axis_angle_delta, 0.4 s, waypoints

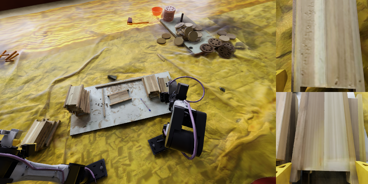R 249 -357 42, 74 -15 -65, -21 -98 -1, 72. L 241 474 61, 49 -32 -81, -51 -86 3, 93. Camera -114 -28 740, 53 -18 -83, -36 -93 -3

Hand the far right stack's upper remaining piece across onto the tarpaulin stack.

right position: -0.2 -0.2 1.4; rotation: -0.10 0.75 -0.66 1.5; gripper: 3.1
left position: -0.2 0.2 1.2; rotation: 0.94 0.34 0.00 0.3; gripper: 9.4
